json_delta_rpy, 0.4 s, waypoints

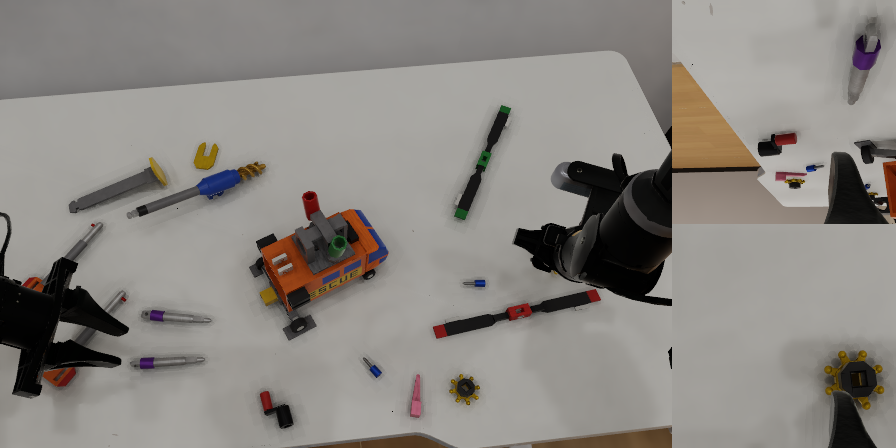R 334 -301 60, 44 -22 -87, -45 -89 0, 36. L 270 246 86, -11 -67 -74, 99 -14 -2, 30. Camera 19 24 718, 51 -6 -86, -11 -99 0

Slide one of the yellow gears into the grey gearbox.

{"right": {"position": {"x": 0.2, "y": -0.1, "z": -0.1}}, "left": {"position": {"x": 1.5, "y": 9.8, "z": -26.6}, "rotation": {"roll": -0.2, "pitch": 0.6, "yaw": 4.7}, "grip": 0.29}}
